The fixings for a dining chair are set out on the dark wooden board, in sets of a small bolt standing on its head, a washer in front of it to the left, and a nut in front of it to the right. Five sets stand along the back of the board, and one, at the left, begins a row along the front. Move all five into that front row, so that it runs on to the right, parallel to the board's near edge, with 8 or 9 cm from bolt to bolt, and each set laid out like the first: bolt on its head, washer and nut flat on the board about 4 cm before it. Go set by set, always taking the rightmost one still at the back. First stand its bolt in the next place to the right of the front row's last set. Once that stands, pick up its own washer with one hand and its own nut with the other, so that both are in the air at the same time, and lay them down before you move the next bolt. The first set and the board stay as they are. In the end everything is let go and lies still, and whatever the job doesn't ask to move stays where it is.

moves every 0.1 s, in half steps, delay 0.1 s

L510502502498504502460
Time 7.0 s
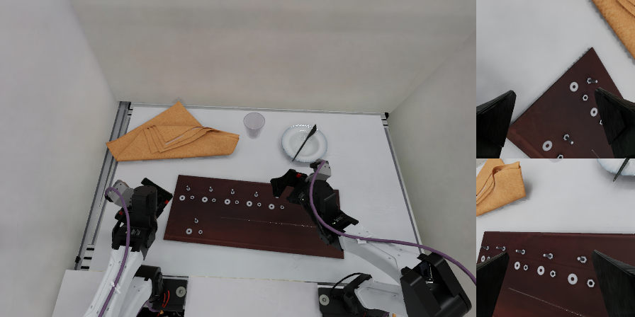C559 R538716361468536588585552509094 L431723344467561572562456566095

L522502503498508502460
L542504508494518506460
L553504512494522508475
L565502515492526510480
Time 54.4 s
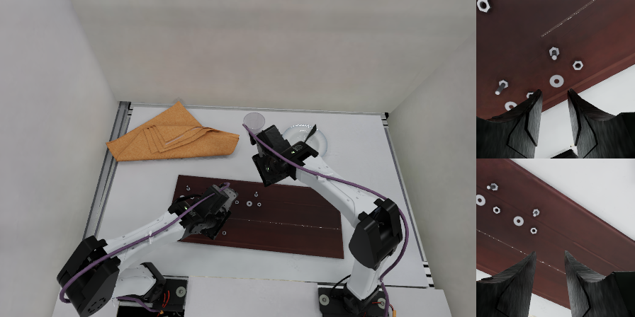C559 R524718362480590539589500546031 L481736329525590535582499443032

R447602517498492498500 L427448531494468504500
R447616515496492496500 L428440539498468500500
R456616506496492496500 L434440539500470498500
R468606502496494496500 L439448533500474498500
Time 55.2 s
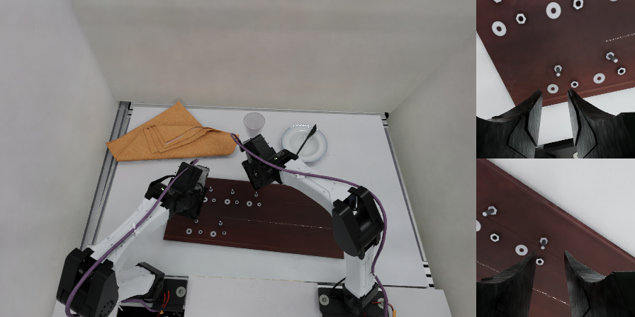C559 R516733367478589539587500549031 L463727340512591539596500471032

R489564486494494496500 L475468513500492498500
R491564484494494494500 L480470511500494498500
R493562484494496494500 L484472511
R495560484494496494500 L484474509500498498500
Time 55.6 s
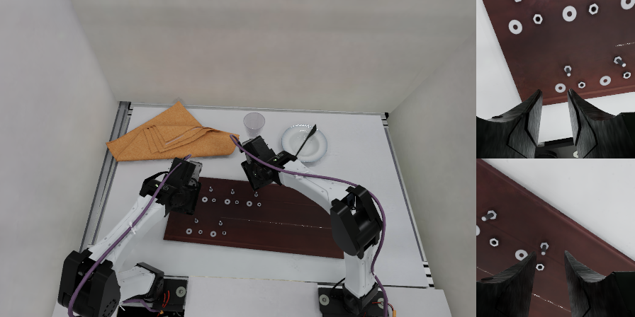C559 R516735367478589540587500549031 L460725341510591540597499477032

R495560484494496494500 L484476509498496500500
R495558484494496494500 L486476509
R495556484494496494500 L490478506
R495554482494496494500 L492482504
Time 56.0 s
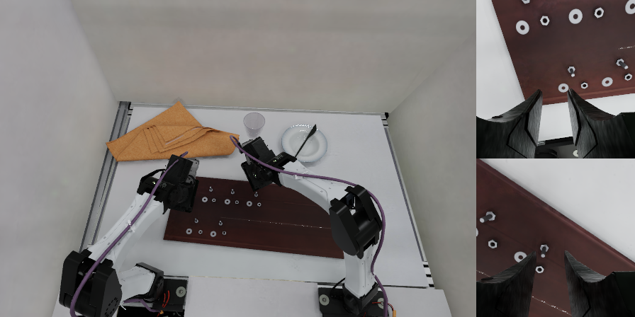C559 R516736367477589540587500549031 L458724343509591539598499479032

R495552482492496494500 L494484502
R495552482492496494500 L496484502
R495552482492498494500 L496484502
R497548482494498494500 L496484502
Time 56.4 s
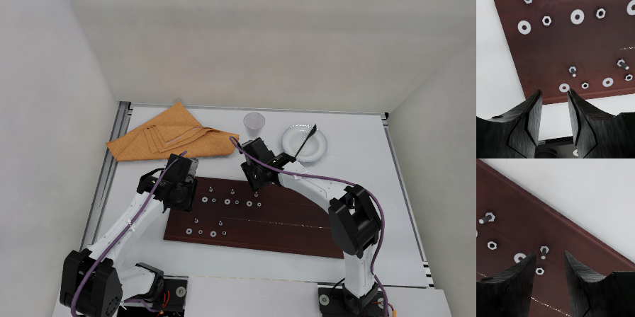C559 R516739367478589539587500550031 L458724343508592539598500480032

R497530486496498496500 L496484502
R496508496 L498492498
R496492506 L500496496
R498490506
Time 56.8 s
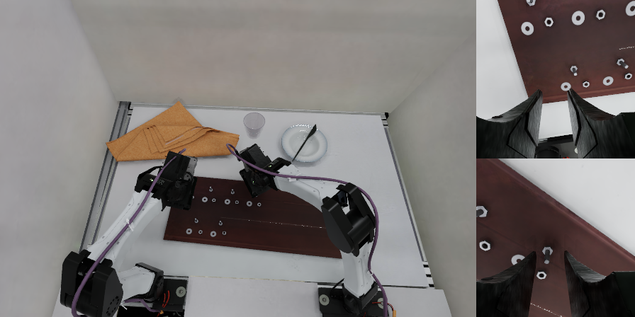C559 R515744365479591536586500551031 L457722343509592539598499478032

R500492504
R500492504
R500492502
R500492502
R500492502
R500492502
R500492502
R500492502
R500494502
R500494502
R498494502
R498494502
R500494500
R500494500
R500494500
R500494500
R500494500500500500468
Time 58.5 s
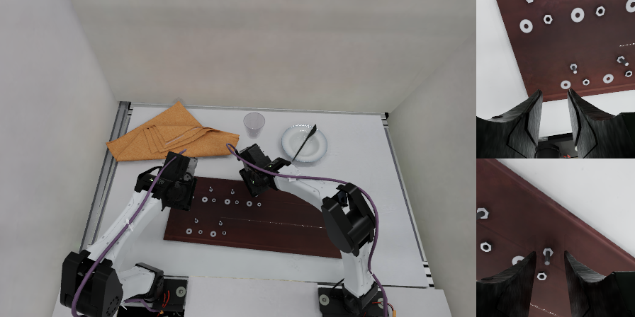C559 R515744365479591536586500551031 L458722343509592538598499478032

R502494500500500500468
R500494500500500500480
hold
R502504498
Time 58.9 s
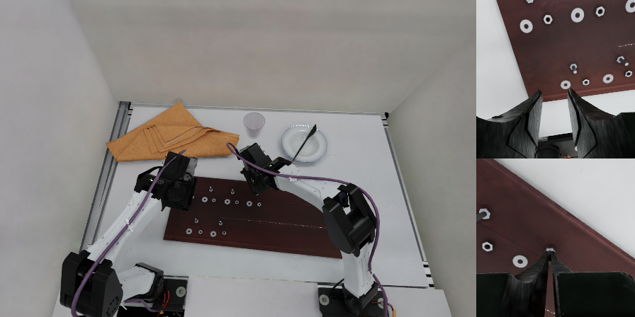C559 R515743365479591537586499551003 L458722343509592539598499478032

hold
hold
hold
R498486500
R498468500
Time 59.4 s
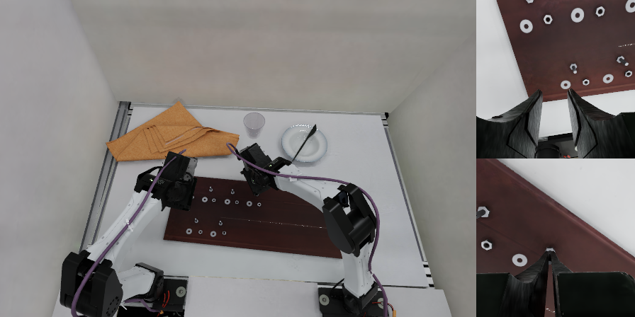C559 R516742365479591536586499551003 L458722343509592539598499478032

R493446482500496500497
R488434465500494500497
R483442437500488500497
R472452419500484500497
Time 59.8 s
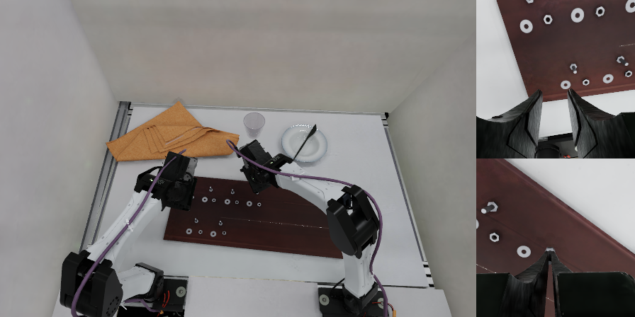C559 R514735362478591536585499553003 L458722343509592539598499478032

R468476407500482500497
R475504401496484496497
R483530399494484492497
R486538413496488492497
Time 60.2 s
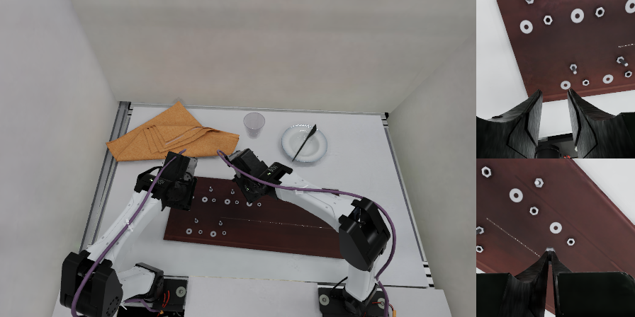C559 R507729348472590534578501563003 L458722343509592539598499478032

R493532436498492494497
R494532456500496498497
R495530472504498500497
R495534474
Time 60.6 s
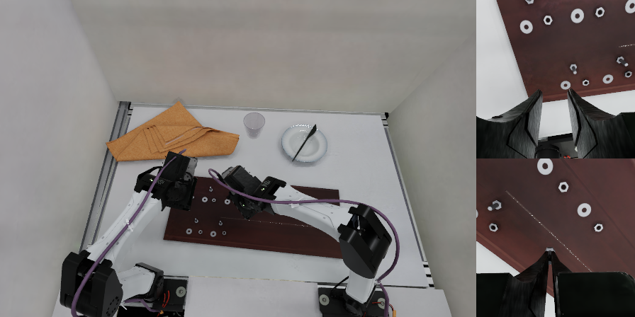C559 R506732339472591530574501567003 L458722343509592539598499478032

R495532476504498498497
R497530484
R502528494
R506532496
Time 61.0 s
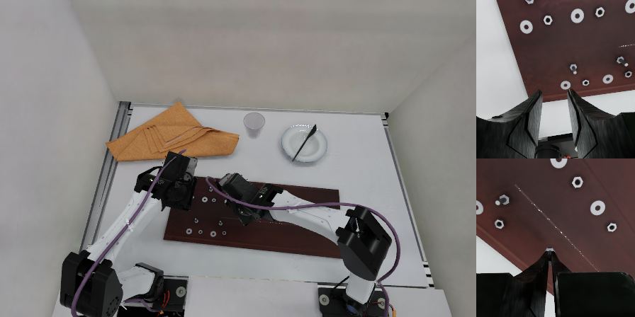C559 R504735336470591530572501569003 L458722343509592539598499478032

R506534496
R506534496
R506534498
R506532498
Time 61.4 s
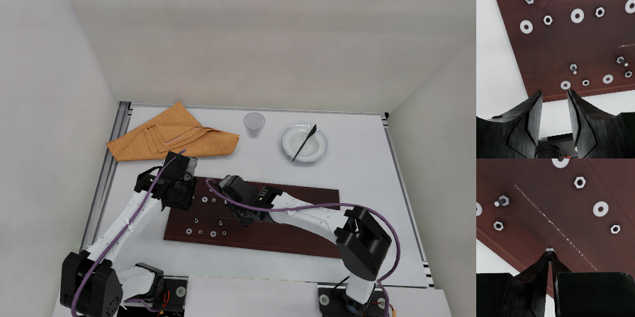C559 R504737335470590530572501569003 L458722343509592539598499478032

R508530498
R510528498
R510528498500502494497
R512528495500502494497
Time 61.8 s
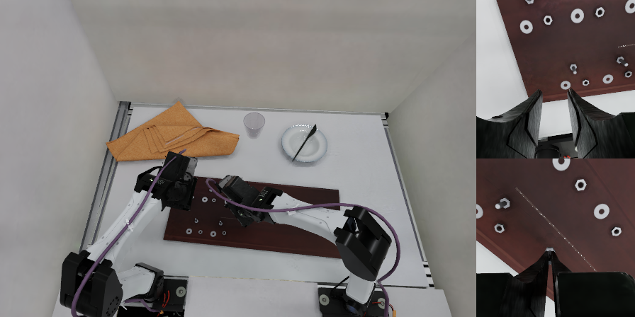C559 R503737336469590531572501569003 L458722343509592539598499478032

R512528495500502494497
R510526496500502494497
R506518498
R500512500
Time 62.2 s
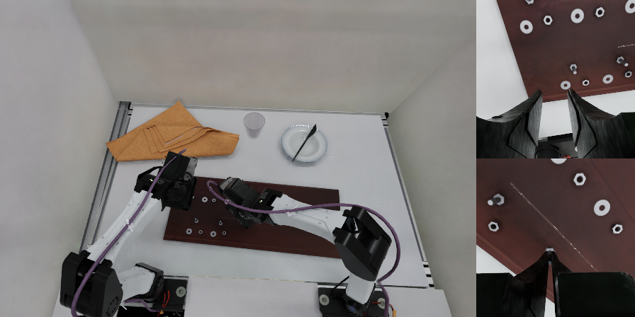C559 R505739335471590531573500569003 L458722343509592539598499478032

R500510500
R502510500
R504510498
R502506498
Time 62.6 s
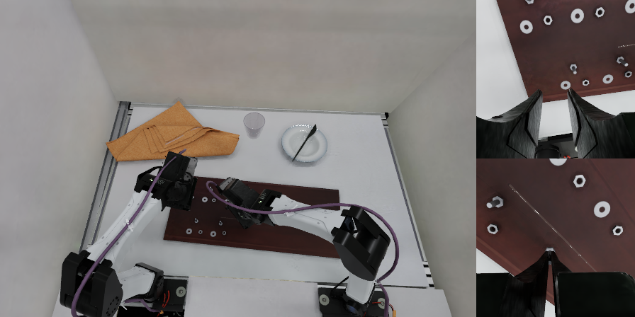C559 R504740335471591531573499568003 L458722343509592539598499478032

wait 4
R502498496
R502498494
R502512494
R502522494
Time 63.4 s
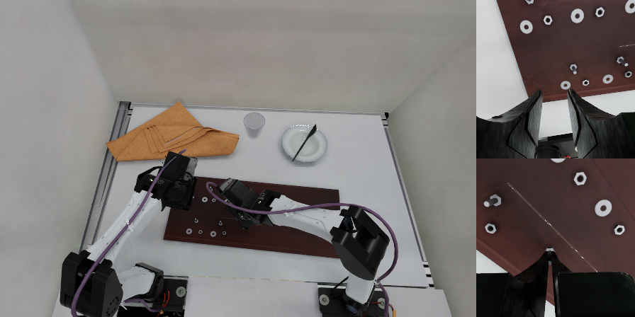C559 R505741335472591531573499568003 L458722343509592539598499478032

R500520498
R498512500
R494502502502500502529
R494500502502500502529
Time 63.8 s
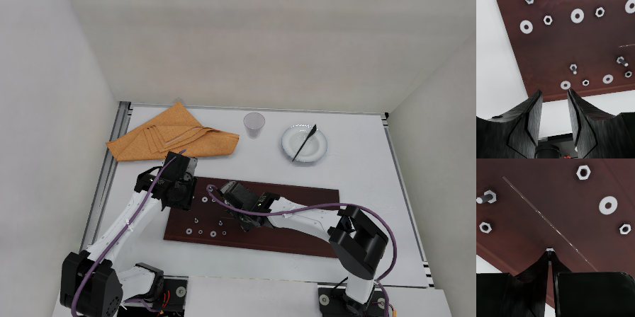C559 R505744334473591530573499568006 L458722343509592539598499478032

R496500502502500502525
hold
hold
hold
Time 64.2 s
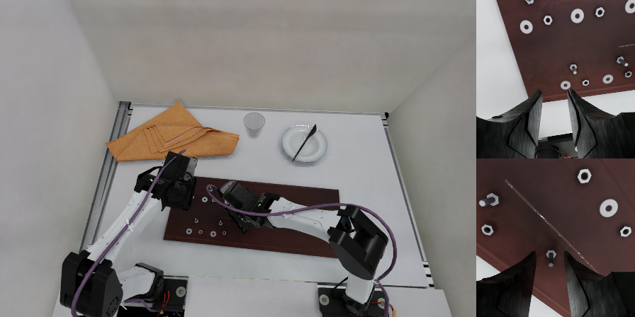C559 R505744334472591531573499568031 L458722343509592539598499478032

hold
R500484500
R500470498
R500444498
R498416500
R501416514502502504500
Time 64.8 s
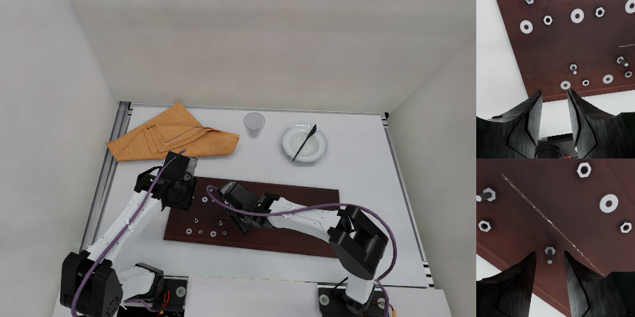C559 R506742333474592530573498568031 L458722343509592539598499478032

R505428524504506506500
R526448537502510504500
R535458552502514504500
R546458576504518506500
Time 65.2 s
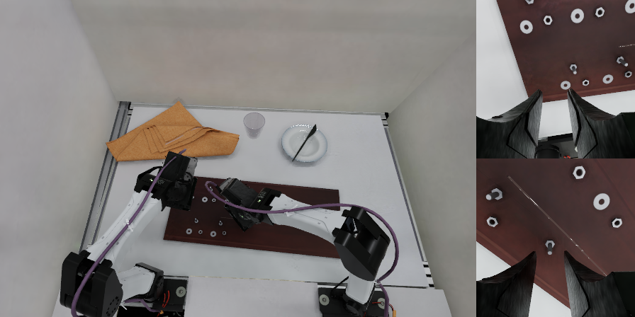C559 R507739335475592530575498567031 L458722343509592539598499478032

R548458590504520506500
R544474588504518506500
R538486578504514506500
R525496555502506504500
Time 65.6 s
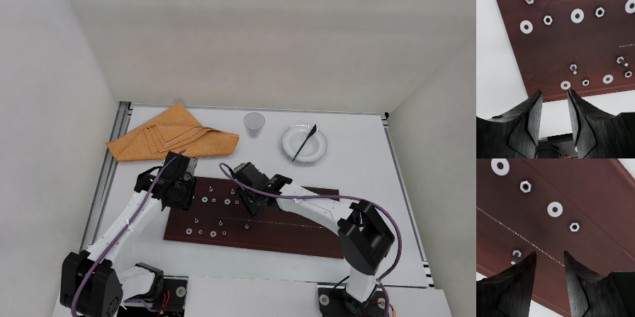C559 R515737348479591534583498556031 L458722343509592539598499478032

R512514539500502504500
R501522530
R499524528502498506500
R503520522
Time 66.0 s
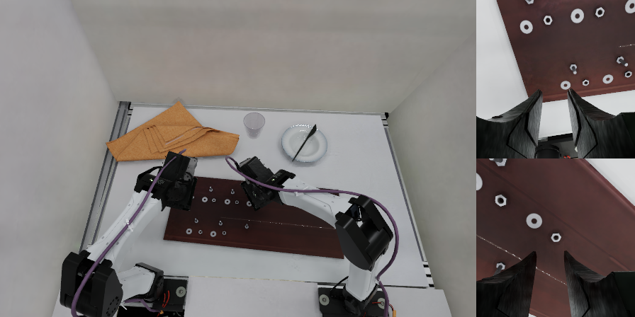C559 R517740352480591535584498554031 L458722343509592539598499478032

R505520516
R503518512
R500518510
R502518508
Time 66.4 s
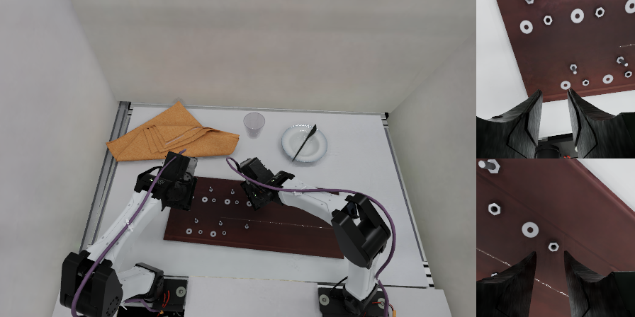C559 R517744353479591536584498554031 L458722343509592539598499478032

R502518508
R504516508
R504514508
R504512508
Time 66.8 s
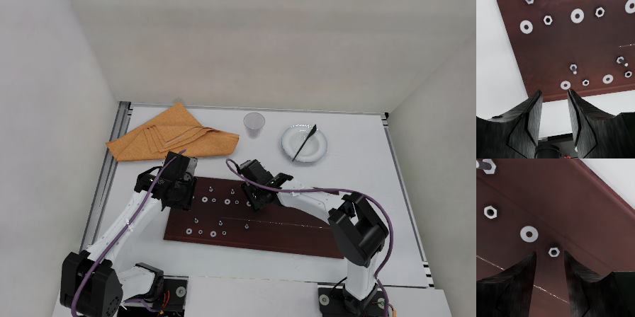C559 R517746353479591536584498554031 L458722343509592539598499478032

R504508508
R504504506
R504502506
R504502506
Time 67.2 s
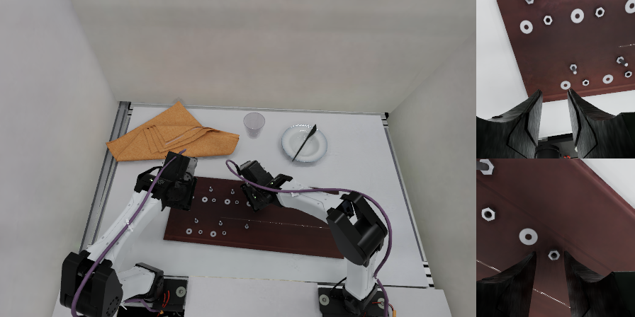C559 R517747353479591537584498554031 L458722343509592539598499478032

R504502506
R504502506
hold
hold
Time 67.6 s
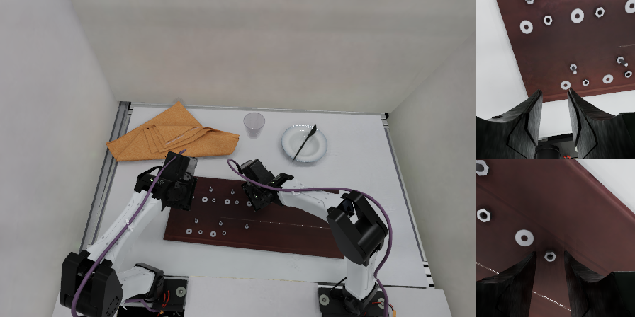C559 R518747354478591536584499554031 L458722343509592539598499478032

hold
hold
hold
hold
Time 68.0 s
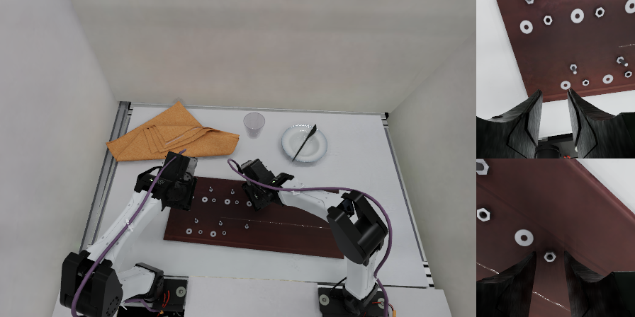C559 R518747354478591535584499555031 L458722343509592539598499478032

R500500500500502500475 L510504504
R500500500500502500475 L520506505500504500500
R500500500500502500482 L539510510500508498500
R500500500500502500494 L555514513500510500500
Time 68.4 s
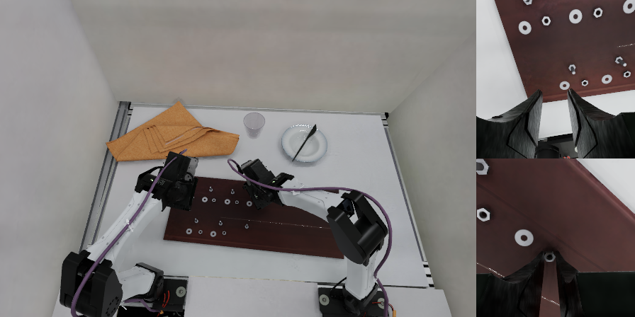C559 R518747354478591535584499555012 L459722343511592539597499476032

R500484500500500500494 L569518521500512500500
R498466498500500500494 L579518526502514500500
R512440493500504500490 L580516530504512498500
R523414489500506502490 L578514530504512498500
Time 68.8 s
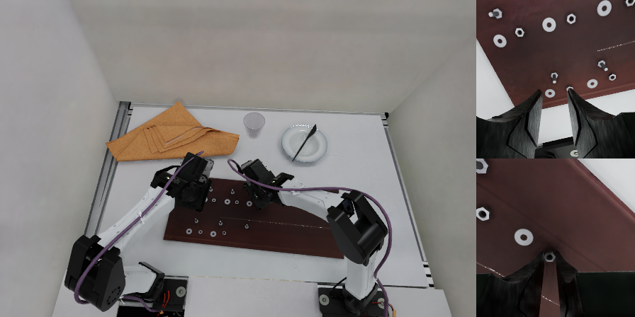C559 R518747353479592534584499555012 L471726344514592536594499466032

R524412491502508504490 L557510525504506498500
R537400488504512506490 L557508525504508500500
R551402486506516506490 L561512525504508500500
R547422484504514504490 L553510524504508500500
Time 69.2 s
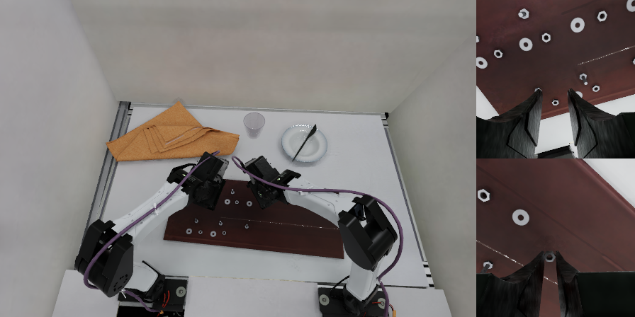C559 R523738352479592535585499553012 L480727347517592536592499460032

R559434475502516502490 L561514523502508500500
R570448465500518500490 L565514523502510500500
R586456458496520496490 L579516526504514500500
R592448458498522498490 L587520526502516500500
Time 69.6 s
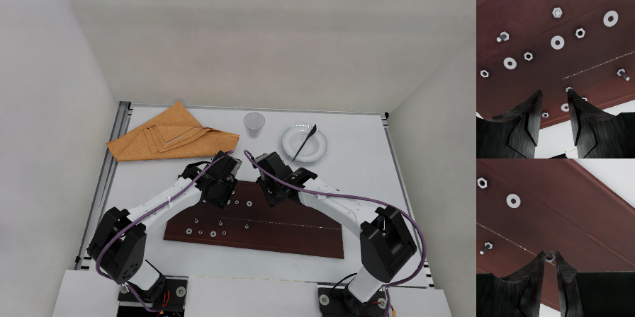C559 R530730349480591537588500547012 L490730349519592535588499453032

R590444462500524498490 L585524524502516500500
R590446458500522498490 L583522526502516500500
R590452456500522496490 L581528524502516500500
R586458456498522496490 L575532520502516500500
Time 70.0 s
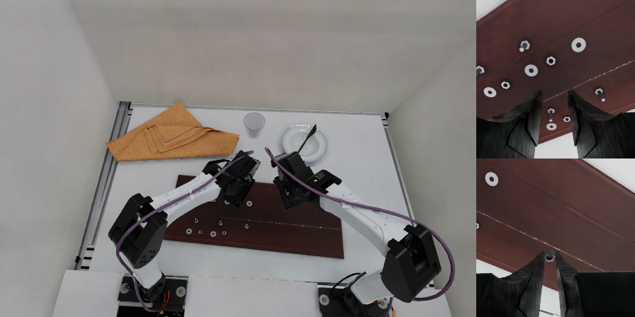C559 R542722345482590540592501539012 L503733352522592533584499446032

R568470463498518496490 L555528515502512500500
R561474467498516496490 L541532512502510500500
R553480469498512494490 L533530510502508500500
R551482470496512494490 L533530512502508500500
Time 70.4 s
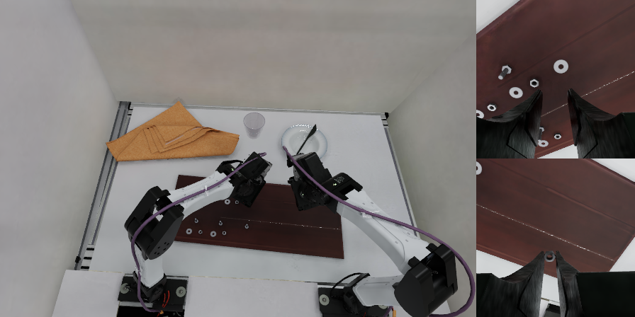C559 R549717342484590541594502533012 L509738354524592532582499443032

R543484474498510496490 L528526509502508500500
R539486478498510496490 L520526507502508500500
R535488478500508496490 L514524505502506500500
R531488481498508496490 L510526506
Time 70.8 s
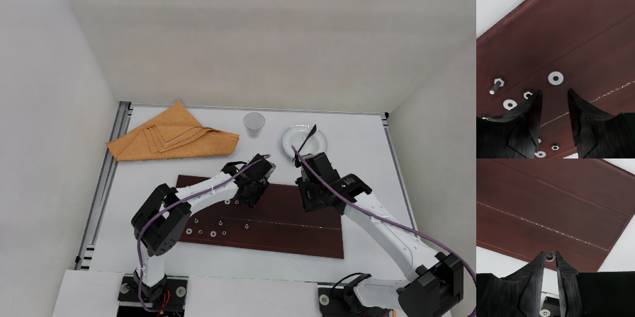C559 R554715340486590540596501529012 L512740355525591532581499442032

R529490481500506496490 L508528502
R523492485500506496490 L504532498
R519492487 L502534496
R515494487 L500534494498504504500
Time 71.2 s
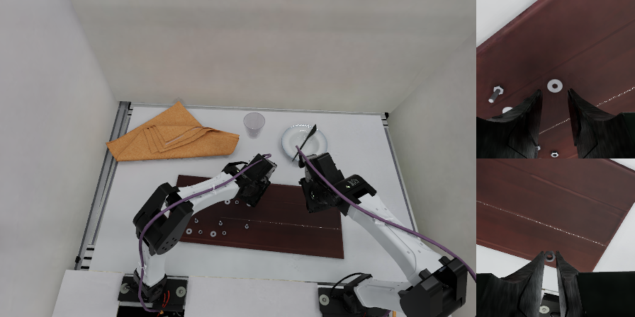C559 R555714339487591540596501528012 L513742356526591534581498442032

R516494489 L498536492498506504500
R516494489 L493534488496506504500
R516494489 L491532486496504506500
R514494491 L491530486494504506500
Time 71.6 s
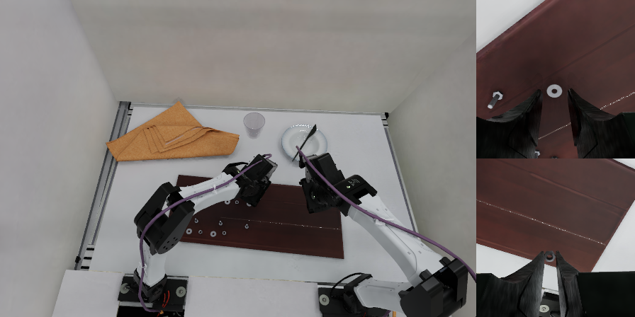C559 R556714338488591540596501528012 L514742357527590534581498441032

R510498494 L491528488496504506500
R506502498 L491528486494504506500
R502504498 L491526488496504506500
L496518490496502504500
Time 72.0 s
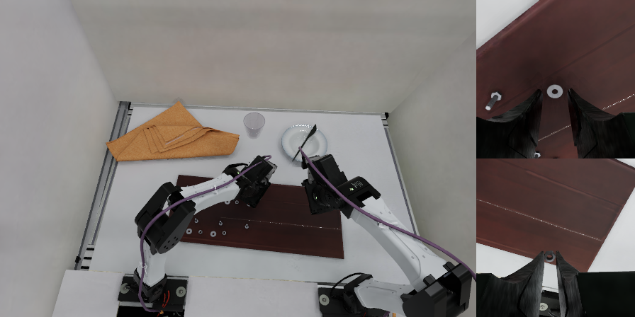C559 R557713337489591541596500527012 L513745356525591533580499441032

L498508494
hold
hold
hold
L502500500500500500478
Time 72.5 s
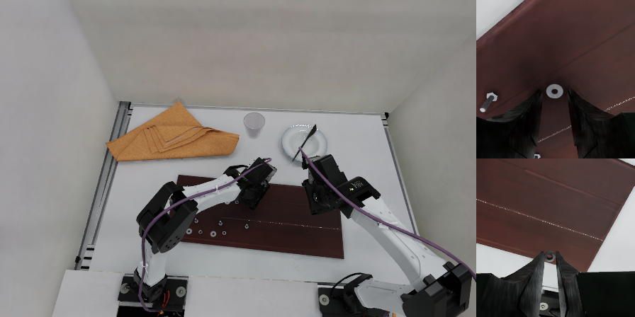C559 R557714337489591541597500526012 L512746355524592532580500440032

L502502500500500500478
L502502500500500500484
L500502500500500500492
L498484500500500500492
